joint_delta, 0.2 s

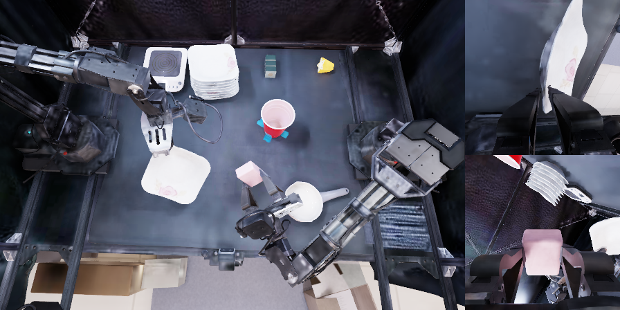R joints 46 33 -5 -73 109 93, -147 -59 209, 92 37 -9, -37 80 -48, 35. L joints -5 -8 18 -12 78 -19, -72 161 188, -20 -1 -98, -94 -27 19, 8. Camera -314 -22 805, 35 2 -94, 3 -100 -1

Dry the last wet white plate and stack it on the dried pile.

R455518450482452411465 L444471448675483340492
